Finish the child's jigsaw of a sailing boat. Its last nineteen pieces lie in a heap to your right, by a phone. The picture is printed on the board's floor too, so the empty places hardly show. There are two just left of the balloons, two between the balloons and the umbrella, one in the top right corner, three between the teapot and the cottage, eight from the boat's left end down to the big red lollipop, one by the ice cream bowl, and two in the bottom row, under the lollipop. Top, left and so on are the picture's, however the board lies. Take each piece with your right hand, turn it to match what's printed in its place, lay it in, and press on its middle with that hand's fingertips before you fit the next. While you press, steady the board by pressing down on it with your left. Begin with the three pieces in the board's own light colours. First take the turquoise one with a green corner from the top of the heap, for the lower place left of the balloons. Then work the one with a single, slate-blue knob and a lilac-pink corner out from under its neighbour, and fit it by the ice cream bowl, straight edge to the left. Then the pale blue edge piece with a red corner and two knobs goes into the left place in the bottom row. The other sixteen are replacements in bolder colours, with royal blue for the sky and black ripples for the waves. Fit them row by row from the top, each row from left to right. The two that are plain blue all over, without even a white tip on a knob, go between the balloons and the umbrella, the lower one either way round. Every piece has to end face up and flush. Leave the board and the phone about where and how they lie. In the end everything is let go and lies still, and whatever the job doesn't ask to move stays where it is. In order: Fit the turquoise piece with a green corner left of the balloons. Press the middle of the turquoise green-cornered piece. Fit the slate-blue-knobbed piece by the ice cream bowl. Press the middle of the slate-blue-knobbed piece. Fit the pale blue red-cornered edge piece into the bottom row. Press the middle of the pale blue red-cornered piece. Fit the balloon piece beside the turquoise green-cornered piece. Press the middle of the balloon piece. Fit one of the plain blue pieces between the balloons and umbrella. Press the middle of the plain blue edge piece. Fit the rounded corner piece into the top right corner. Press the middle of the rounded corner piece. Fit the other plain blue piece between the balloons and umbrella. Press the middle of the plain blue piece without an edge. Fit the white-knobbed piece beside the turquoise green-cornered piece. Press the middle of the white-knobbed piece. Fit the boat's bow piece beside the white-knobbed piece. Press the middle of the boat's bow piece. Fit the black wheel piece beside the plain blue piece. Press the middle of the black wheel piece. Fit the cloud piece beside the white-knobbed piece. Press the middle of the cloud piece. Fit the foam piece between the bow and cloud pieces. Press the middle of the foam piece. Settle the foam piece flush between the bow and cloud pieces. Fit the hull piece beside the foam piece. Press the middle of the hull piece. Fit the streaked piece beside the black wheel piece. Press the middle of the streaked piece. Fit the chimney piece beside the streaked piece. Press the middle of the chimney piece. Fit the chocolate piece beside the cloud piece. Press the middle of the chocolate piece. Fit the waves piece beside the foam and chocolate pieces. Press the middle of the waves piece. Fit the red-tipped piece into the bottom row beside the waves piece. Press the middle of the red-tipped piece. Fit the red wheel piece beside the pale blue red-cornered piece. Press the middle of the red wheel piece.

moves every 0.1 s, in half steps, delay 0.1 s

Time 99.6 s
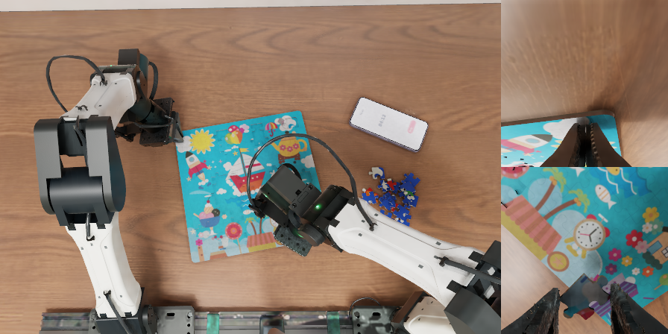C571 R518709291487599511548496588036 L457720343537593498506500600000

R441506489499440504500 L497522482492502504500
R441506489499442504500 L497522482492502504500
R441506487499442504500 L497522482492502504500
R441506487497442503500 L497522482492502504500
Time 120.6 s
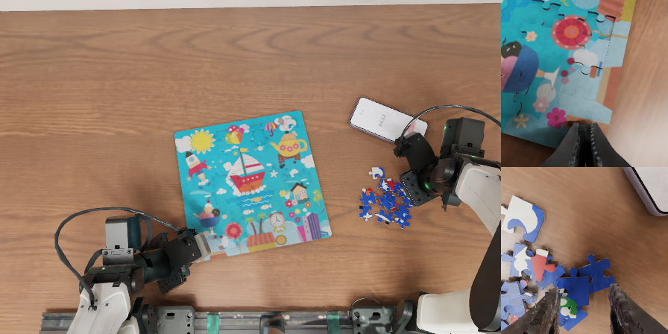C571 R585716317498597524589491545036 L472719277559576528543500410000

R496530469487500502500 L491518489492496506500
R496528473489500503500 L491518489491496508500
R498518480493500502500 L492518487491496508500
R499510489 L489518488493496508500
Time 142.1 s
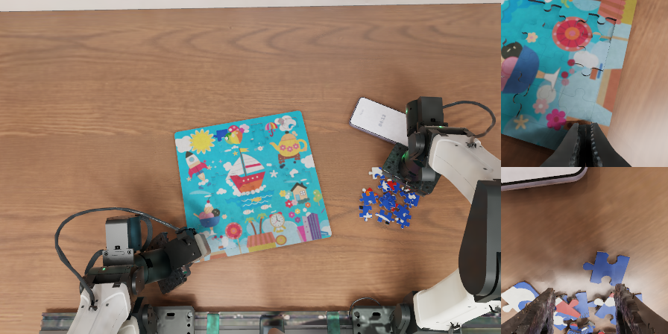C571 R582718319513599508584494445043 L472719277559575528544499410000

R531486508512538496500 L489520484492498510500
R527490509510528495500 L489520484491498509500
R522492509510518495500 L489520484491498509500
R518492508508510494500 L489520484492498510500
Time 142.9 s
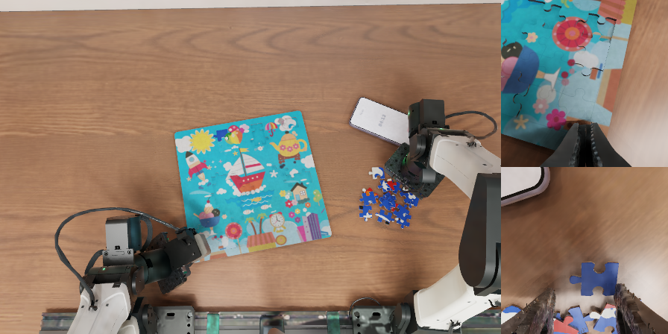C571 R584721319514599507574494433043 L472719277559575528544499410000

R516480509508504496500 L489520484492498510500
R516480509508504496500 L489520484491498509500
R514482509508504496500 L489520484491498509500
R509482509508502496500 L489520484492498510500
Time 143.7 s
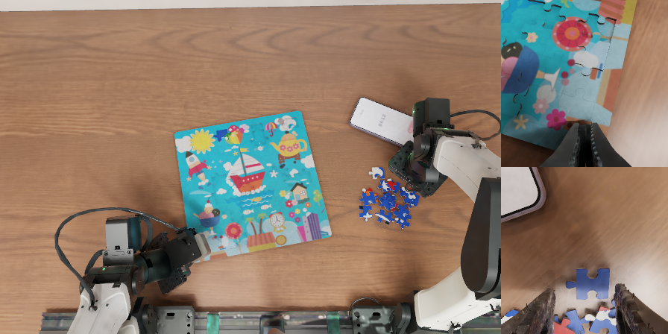C571 R586719319516598510572495431043 L472719277559575528544499410000

L489520484492500510500
L489520484491498509500
L489520484491498509500
L489520484491498509500
R502504501 L489520484492498510500
R504508501 L489520484492498510500
R506512502 L489520484491498509500
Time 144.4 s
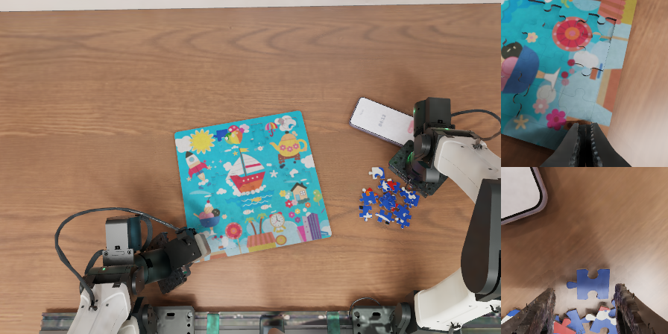C571 R586718320516598511572496431043 L472719277559575528544499410000

R505516497498500499500 L489520484491498509500
R502522494 L489520484491498509500
R501526492494500500500 L489520484492500510500
R499526489492500499500 L489520484492498510500
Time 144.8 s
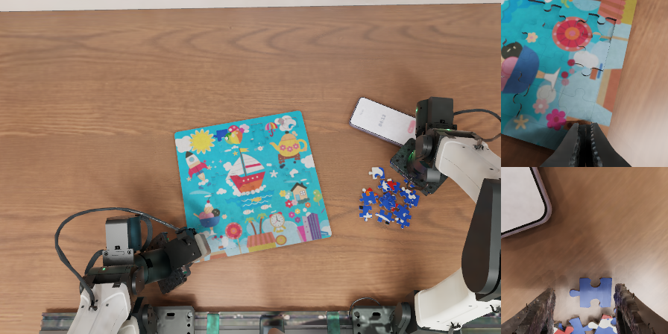C571 R587718321517598514572497431043 L472719277559575528544499410000

R500526487491500501500 L489520484491498509500
R500524487491500501500 L489520484491498509500
R500524487491500501500 L489520484491498509500
R498524487491500501500 L489520484492500510500
R498524487491500501500 L489520484492498510500
R499518489494500500500 L489520484491498509500
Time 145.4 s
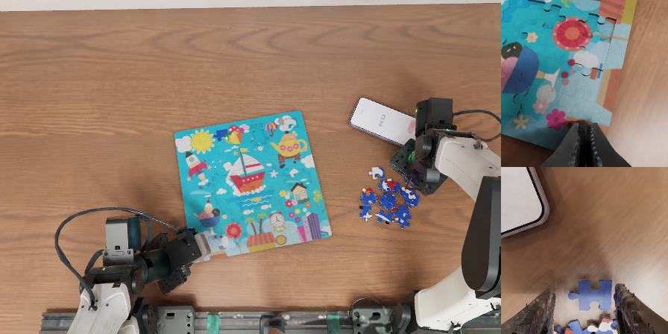C571 R587720321517598512572496430043 L472719277559575528544499410000

R499510496 L489520484491498509500
R499504497 L489520484491498509500
L489520484492498510500
L489520484492500510500
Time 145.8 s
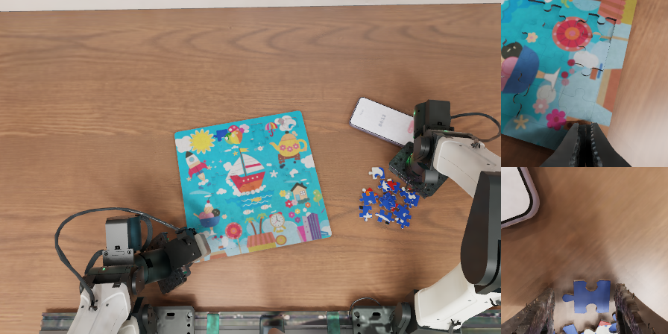C571 R587721320517598510572495431043 L472719277559575528544499410000

L489520484491498509500
L489520484491498509500
R500502500500500500486 L489520484491498509500
R500502500500500500486 L489520484491500509500
R501502498500500500493 L489520484492498510500
R501500498 L489520484491498509500
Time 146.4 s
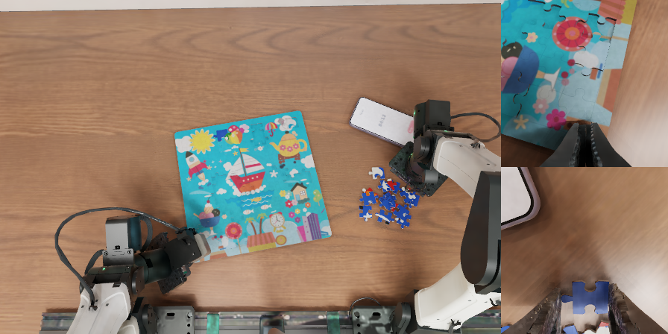C571 R587721320517598511572495431033 L472719277559575528544499410000

R501500498 L489520484492498510500
R501500498 L489520484492498510500
R499492502503500499507 L489520484492498510500
R500482506506500500500 L489520484492498510500
R500470513511500499500 L489520484492498510500
R500458519515500499500 L489520484492498510500
R502458520515500499500 L489520484492498510500
R500462519513500498500 L489520484492498510500
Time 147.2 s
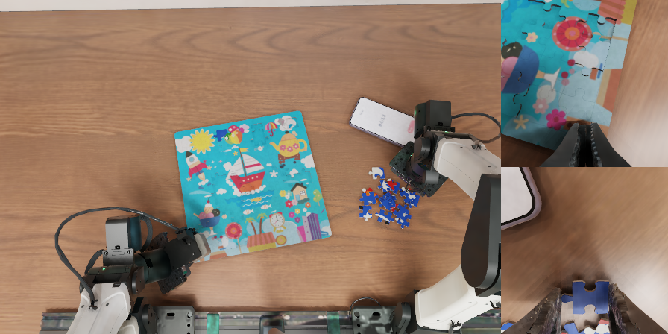C571 R587720320517598512572496430033 L472719277559575528544499410000

R500472513511500499500 L489520484492498510500
R500476513509500499500 L489520484492498510500
R500476513509500499500 L489520484492498510500
R499474515509500499500 L489520484492500510500
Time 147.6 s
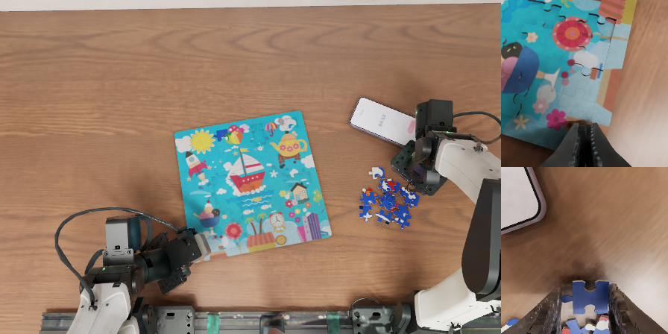C571 R587719321517598514572497430033 L472719277559575528544499410000

R500478513508500501500 L489520484492498510500
R501486509 L489520484492498510500
R500492506 L489520484491498509500
R498496506 L489520484492498510500
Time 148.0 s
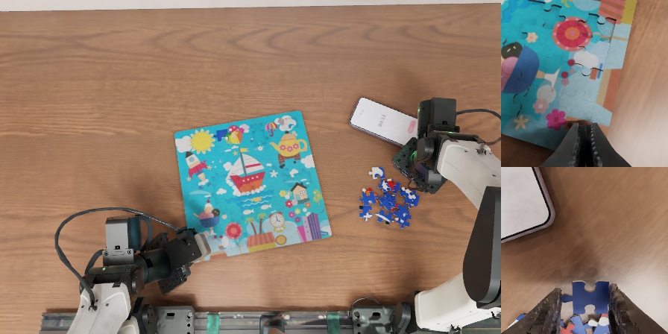C571 R587717322518597517572499430033 L472719277559575528544499410000

R498496506 L489520484492500510500
R498496506 L489520484492498510500
R498496506 L489520484491498509500
R498496506 L489520484491498509500
R498496506 L489520484492498510500
R498496506 L489520484492500510500
R498496506 L489520484491498509500
R501498504 L489520484492498510500
L489520484491498509500
L489520484492498510500
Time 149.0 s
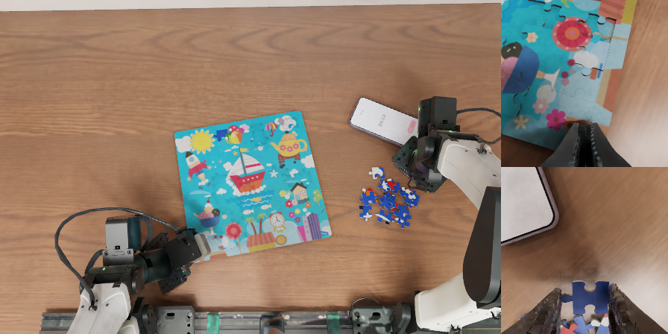C571 R587716322517597517572500430033 L472719277559575528544499410000

L489520484492498510500
R491494503498484499500 L489520484492498510500
R481490506498468499500 L489520484492498510500
R462484513498454499500 L489520484492498510500
R446482516498448499500 L489520484491498509500
R433482518498444499500 L489520484491498509500
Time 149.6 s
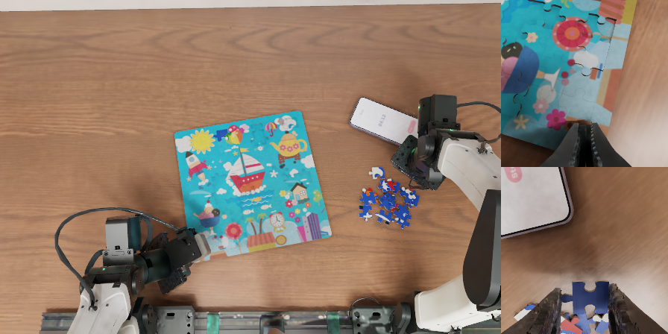C571 R585715324515597519580499440033 L472719277559575528544499410000

R431486517498442499500 L489520484492500510500
R433488518498444499500 L489520484492500510500
R433490518499444497500 L489520484491498509500
R431492517499444497500 L489520484491498509500
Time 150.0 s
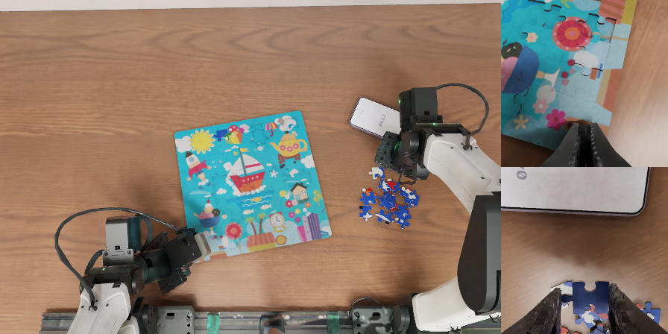C571 R575712327509597522594499465033 L472719277559575528544499410000

R432498515496444499500 L489520484491498509500
R432502513494444498500 L489520484491498509500
R430508513492442497500 L489520484491498509500
R430518508491442497500 L489520484491498509500
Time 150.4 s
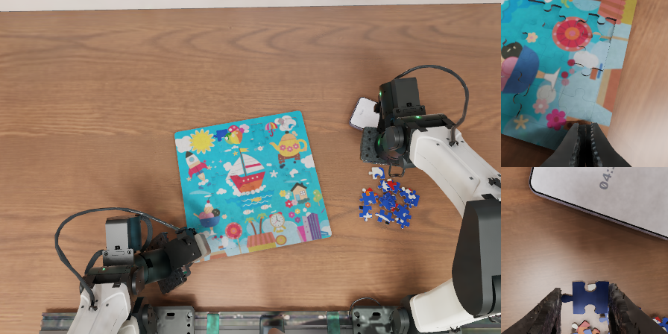C571 R564708331503597526600499492033 L472719277559575528544499410000

R430522508491442497500 L489520484492500510500
R430522508491442497500 L489520484492500510500
R432520509491444497500 L489520484491498509500
R430522508492444497500 L489520484491498509500
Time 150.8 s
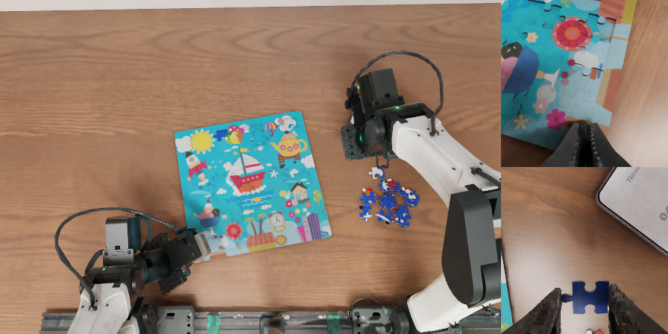C571 R554707335498597525598497520033 L472719277559575528544499410000

R430522508492442497500 L489520484491498509500
R430524506493442496500 L489520484491498509500
R430526506493442496500 L489520484492500510500
R430526506493442496500 L489520484491498509500
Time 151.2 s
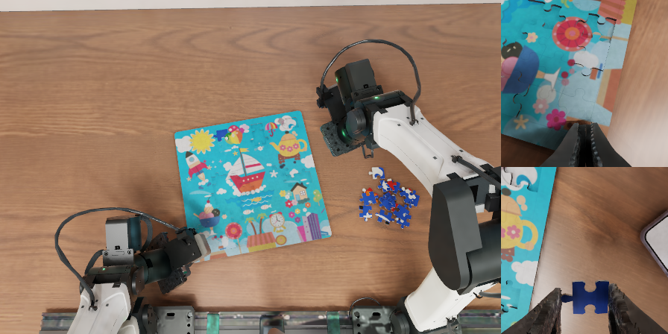C571 R544707338492597523589496546033 L472719277559575528544499410000

R430528506491442495500 L489520484491498509500
R430528506493442496500 L489520484491498509500
R428530508492442497500 L489520484491500509500
R429532506492442497500 L489520484492500510500
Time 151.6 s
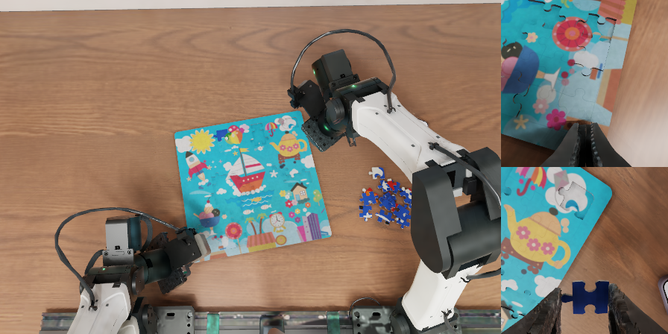C571 R533707342488597520572495569033 L472719277559575528544499410000

R429534506493442496500 L489520484491498509500
R429534504493442496500 L489520484492498510500
R429534504495442496500 L489520484492498510500
R429536506494442498500 L489520484492500510500
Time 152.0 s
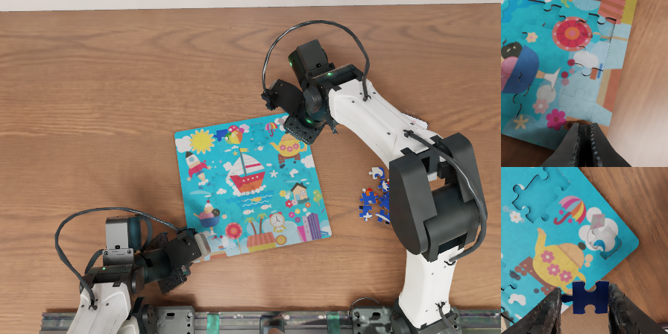C571 R522707345485598516551494586033 L472719277559575528544499410000

R429540504492440497500 L489520484492498510500
R429544504493440496500 L489520484492498510500
R434546501495444496500 L489520484492498510500
R451542496494458498500 L489520484492498510500
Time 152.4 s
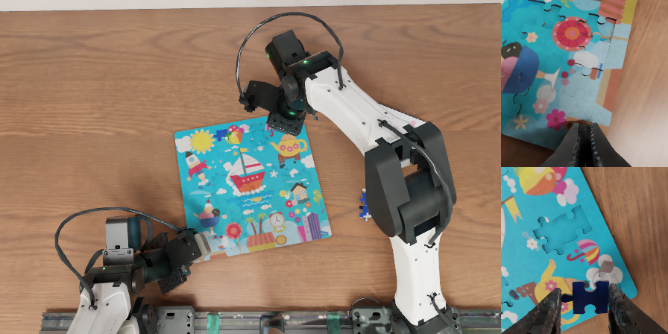C571 R512708349482598512525493597033 L472719277559575528544499410000

R460542493494460498500 L489520484492500510500
R465542492492464497500 L489520484492498510500
R465546492492464497500 L489520484492498510500
R468546489492470497500 L489520484492498510500
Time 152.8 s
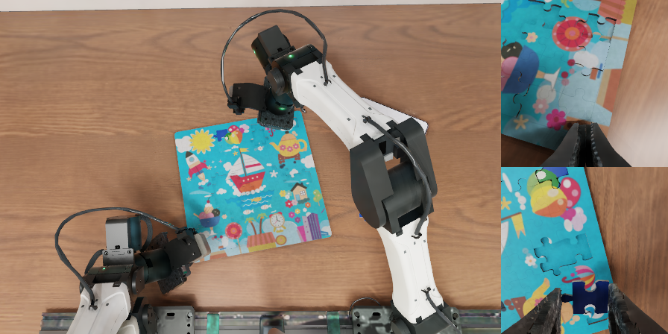C571 R506709351481598510507492599033 L472719277559575528544499410000

R473546487492466497500 L489520484492498510500
R477546486492460497500 L489520484492500510500
R479546487492462497500 L489520484492498510500
R484548484492472497500 L489520484492498510500
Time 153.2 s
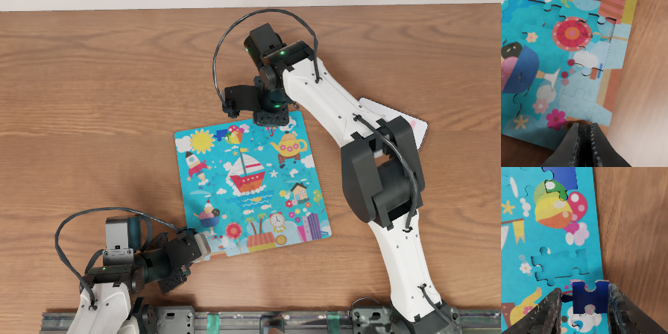C571 R503710352480598507492491599033 L472719277559575528544499410000

R487552483490484499500 L489520484492498510500
R489550482490490499500 L489520484492498510500
R492552480490494499500 L489520484492498510500
R492548480490494499500 L489520484492498510500
